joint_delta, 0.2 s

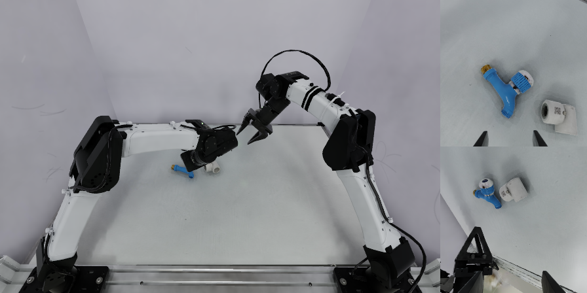R joints 27 138 144 -81 -36 46, 408 -81 194, -9 61 -79, -27 -78 -57, 50. L joints -54 127 107 -63 -43 -85, 362 105 123, 60 34 -72, 54 -84 5, 39. Camera -186 7 653, 76 0 -65, 0 -100 1

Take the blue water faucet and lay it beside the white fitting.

L498482510483497488501
